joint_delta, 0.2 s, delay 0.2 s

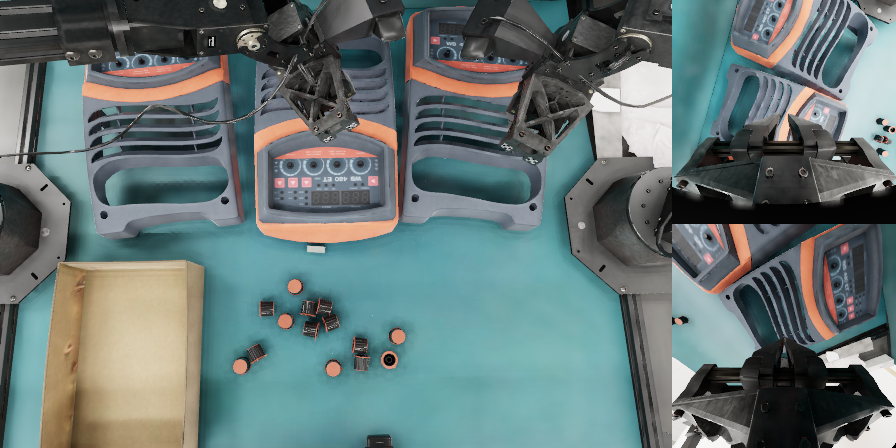R joints -26 -22 40 -1 68 4, 109 -249 151, 5 7 -100, 87 -48 1, 0. L joints 16 16 0 0 49 -4, 148 -27 143, 13 -41 -90, -94 -34 2, 10. Camera -128 -12 675, 20 -2 -98, -2 -100 1

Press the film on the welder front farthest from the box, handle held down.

R379465532504509449500 L452546444505480495501
